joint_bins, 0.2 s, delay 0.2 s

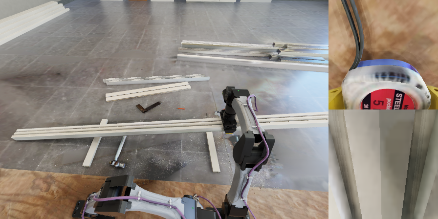R joints -2 116 119 -88 9 88, 396 -344 181, 7 -15 -99, -100 -1 -6, 64. L joints -94 123 94 -61 -2 -45, -25 -94 25, 3 1 -100, -76 -65 -3, 72. Camera -123 -26 845, 69 4 -73, 5 -100 0

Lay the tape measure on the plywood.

128 128 128 128 128 128 62 128 128 129 127 128 125 82
